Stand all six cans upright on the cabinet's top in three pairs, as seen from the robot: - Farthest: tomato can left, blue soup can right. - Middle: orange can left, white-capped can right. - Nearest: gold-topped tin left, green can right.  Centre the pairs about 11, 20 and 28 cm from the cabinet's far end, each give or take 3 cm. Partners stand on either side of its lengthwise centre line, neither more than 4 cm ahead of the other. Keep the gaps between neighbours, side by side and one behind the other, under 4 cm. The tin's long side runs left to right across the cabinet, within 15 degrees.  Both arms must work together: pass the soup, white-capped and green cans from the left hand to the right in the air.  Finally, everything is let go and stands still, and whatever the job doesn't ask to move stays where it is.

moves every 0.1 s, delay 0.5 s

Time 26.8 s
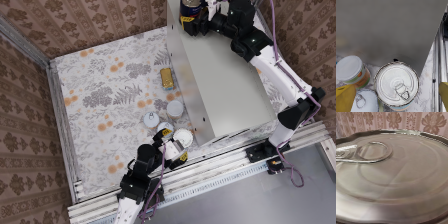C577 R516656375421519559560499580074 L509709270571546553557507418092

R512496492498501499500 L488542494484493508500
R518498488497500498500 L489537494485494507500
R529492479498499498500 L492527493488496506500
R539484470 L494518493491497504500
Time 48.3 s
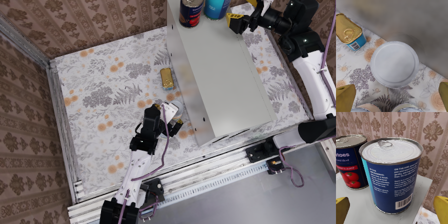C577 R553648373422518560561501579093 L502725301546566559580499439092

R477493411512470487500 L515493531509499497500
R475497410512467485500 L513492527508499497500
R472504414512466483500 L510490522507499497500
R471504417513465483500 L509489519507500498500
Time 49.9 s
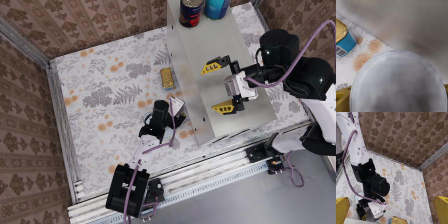C577 R523640295410541482463456582093 L508738310545569557579499439075

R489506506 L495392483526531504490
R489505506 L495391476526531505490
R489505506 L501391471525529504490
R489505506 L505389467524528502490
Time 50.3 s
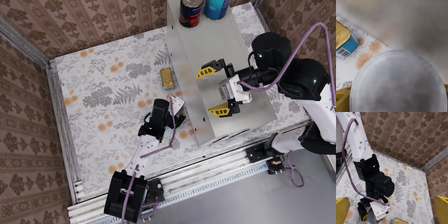C577 R522641294411542482463456582093 L508729309546570555576502435075

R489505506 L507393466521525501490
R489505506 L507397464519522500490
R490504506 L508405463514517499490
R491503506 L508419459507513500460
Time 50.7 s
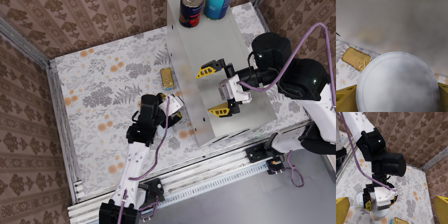C577 R522641294411542482463456582093 L503703305554564555558519421075

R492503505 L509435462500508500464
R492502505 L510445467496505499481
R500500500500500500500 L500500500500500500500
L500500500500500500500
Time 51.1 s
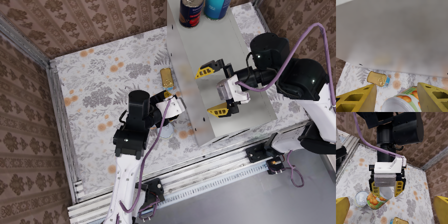C577 R521641294411543482462457582093 L504671300563553557543538418036

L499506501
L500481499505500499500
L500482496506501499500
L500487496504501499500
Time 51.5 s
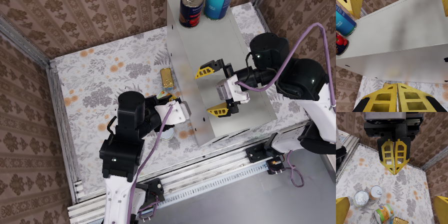C577 R521641294411543482463457582093 L506649294566548558539544419000

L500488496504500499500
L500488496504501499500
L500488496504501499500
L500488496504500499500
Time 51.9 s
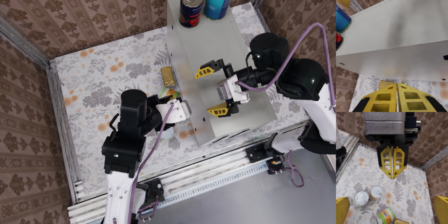C577 R521641294411543482463457582093 L506654295565551556539541418000

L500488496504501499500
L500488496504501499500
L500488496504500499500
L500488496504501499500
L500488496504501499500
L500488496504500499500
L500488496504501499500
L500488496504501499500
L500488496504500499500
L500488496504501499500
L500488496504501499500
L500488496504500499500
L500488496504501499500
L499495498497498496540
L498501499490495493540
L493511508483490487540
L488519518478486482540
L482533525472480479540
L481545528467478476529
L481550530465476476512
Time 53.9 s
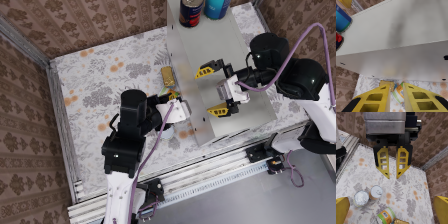C577 R521641294411543482463456582093 L505654295564552556541539417038

L480549531465474476505
L483546529466473476500
L485545528466472476500
L486542527467472477500
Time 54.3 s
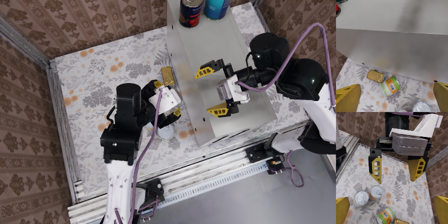C577 R521641294411543482463456582093 L499666302560559554561510421088

L487539527467471478500
L488539523466469480500
L490539520464468481500
L492534518464467482500
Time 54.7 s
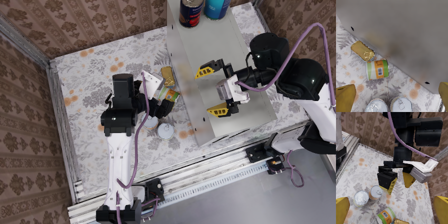C577 R521641294411543482463456582093 L491685311556568547580470447092

L492531518464467483500
L494529513463466485500
L497529510462466486500
L500525506462468487500
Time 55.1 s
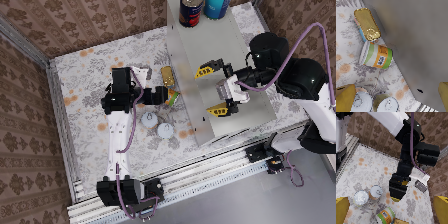C577 R521641294411543482463456582093 L487701318555575536583445489092

L502523504463469489500
L503517502469474491500
L505512500473478493500
L508510500482485495500
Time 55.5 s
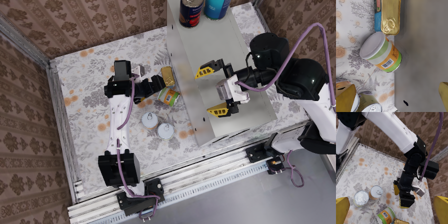C577 R521641294411543482463456582093 L486713324555579527571439535092

L510510501488491496500
L512512498492496498500
L513514497494499498500
L509512496495500499500
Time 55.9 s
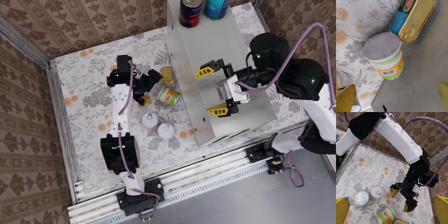C577 R521641294411543482463456582093 L486721328555581519552449568092

L505510497496500499500
L503509497496500499500
L502508497497500499500
L502507497497500499500
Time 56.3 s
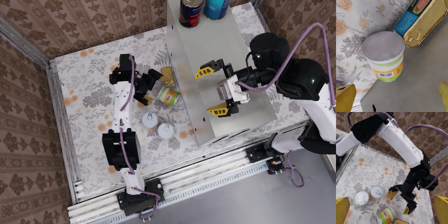C577 R521641294411543482463456582093 L488723328556581516546453575092

L502507497497500499500
L502507497497500499500
L502507497497500499500
L502507497497500499500
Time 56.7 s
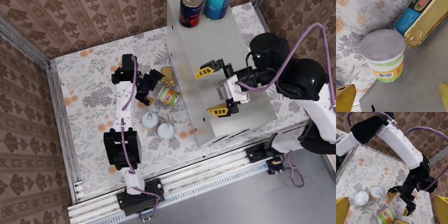C577 R521641294411543482463456582093 L489723328556581516546454576092

L502507496496500499500
L502507496496500499500
L502507496497500499500
L502505496497500499500
L502504496
L502503497
L502503497
L502503497
L502503497
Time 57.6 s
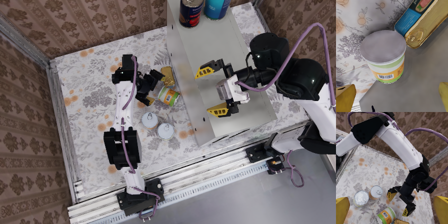C577 R521641294411543482463456582093 L489724328556582515546455576092

L502503497
L502503497
L502503497
L502502498
L502501498
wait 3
L502501503503499499500
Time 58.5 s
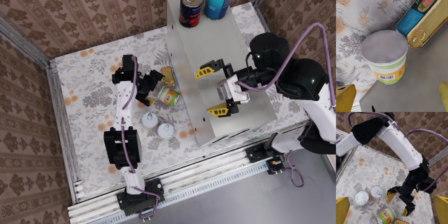C577 R521641294411543482463456582093 L489725328556582514546455577092

L503503507507498500500
L509514508507496499500
L514519512509495500500
L517522512508497500500
L517522513507498500500
L513516515506498501500
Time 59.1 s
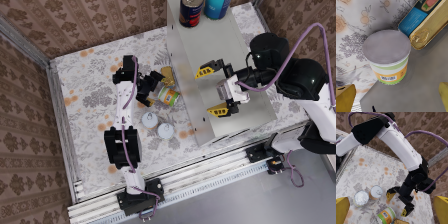C577 R521641294411543482463456582093 L490728327556582513545457578092

L510516513505499501500
L506513509503499502500
L503510506
L500504506502499502492
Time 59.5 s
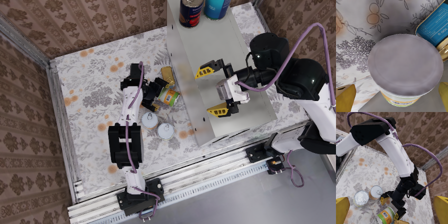C577 R521641294411543482463456582093 L496739325557581513543457579092

L498502506502499502492
L497501506502499502460
L497500506502500502460
L496501503501499502460
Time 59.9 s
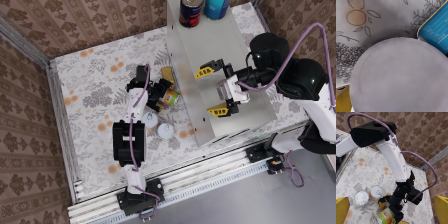C577 R521641294411543482463456582093 L499744326557581513543457579092

L496502503501499502460
L496502503501499502460
L496502502
L496502502
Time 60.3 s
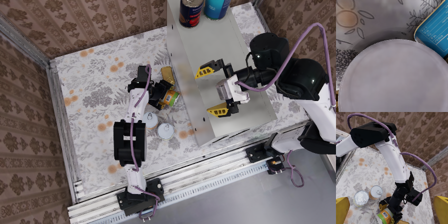C577 R521641294411543482463456582093 L500744327558580515543455578075

L496502502
L496502502
L496502502
L496502502
L496502502
L497501502
L497501501
L498501501
L498501501
L498501501
L498501501
L498501501
L498501501
L498501501
L499501501
hold
L499501501
L498501501
L498501501
L498501501
L498501501
L498501501
L499501501
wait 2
R501499506500498502500 L498479501503501499490
R502499512499497504500 L497457502506502497490
R507496524498498506500 L496446498507504497490
R512494532497499507500 L494434495509505496490
R513495535497499507500 L495429491517513495490
R512495533497499507500 L498424489526520494490
R509495524498498506500 L500414487536528496490
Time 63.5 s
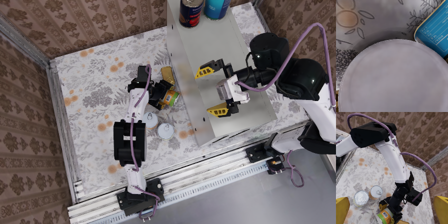C577 R522641295411542482463456582093 L500744327557581515543455578075

R507493516499498505500 L501410482540532497490
R504491506500497505500 L502408479542534499490
R503491501501498504500 L504408478542535500490
R503492498501498503500 L508405479543536501490
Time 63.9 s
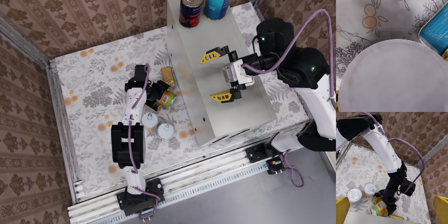C577 R526642308409538485469458585093 L495738325553584515551455573075

R502492498500498503500 L511402479544536502490
R502493498500498503500 L515401479544537502490
R502493498500498503500 L518397480546537501490
R502493498500498503500 L522393480547538501490
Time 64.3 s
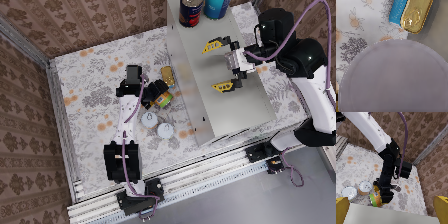C577 R527642313408536486470458586093 L491721321552581527570441540075

R503493498500498503500 L526392478548538500490
R503493498500498503500 L530392477548538501490
R503494498 L533392475548539501490
R502494498 L536392474549539501490
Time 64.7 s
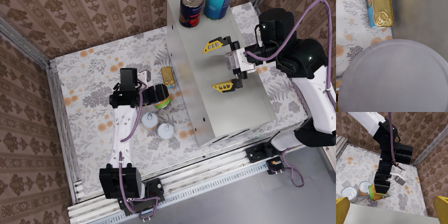C577 R527642313408536486471458586093 L490705317552578535583444499075

R502495498 L539392472550539501490
R503495498 L542395470549539501490
R503495498 L543397469548538502490
R503495498 L544399469548537502490
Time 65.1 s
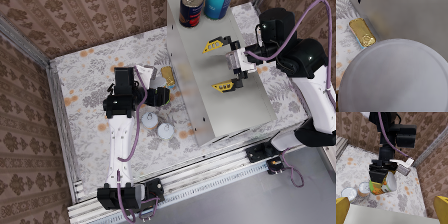C577 R527641313408535485470458586093 L491686315556571544582460459075

R503495498 L544404470547536502490
R503496498 L543414472544534501490
R503496498 L541423476541532501490
R503496498 L536437479535528499490
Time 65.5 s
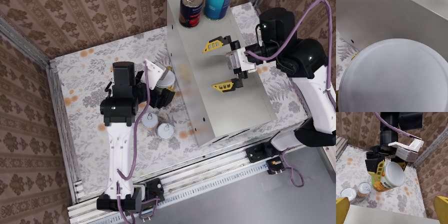C577 R527641313407535485470457585093 L498668314562561549568488428075

R503496498 L531445480531525498490
R503496498 L524452479525521496490
R503496498 L520453479522518494490
R502497498 L517453478520516492490
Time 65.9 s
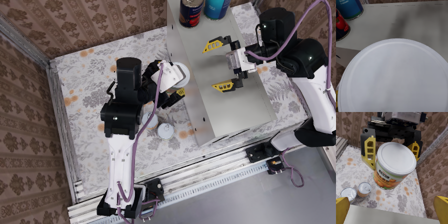C577 R527641313407535485470457585093 L507650311569550552548521415075

R502497498 L516453478518515491490
R502497498 L516453478517514490490
R502497498 L516454478517514490490
R502497498 L516454478517514490490
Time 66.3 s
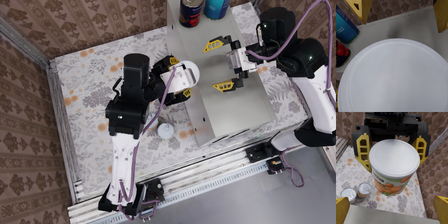C577 R527641313407534485470457585093 L511648312572548550537534414075

R502497499 L516453478517514490490
R502497499 L516454478517514490490
R501498499 L516454478517514490490
R501498498 L516454478517514490490
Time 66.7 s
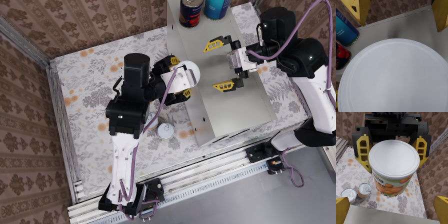C577 R527641313407534485470457585093 L511648312572548550536535413075

R501498498 L515454479517514490490
R501498498 L515454479517514490490
R501498498 L514455479516513491490
R501498498 L513457479515512491490
R501498498 L513457479515511492490
R501498498 L513457480515511492490
R501498498 L513457480515511492490
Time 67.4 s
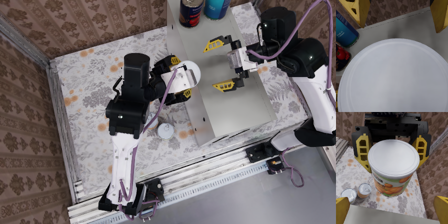C577 R527641313407534485470457585093 L512647312573547549535535413075

R501498498 L512457480515511491490
R501498499 L511457480515511491490
R501498498 L511457480515511492490
R501498498 L511458480515511492490
R501498498 L511458480515511492490
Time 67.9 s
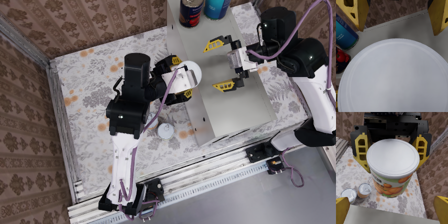C577 R527641313407534485470457585093 L512647311574547548535535413075

R501498499 L511458480515511491490
R501498498 L511457480515511491490
R501498499 L511458480514511491490
R501498499 L511458480514510491490
R501498499 L511458480514510491490
R501498499 L511458480514511492490
R501498499 L511458480514511492490
R501498499 L511458480514510491490
R501498499 L511460480514510492490
R501498499 L511461481513510492490
R501498499 L511461480513510492490
R501498499 L511461480513510492490
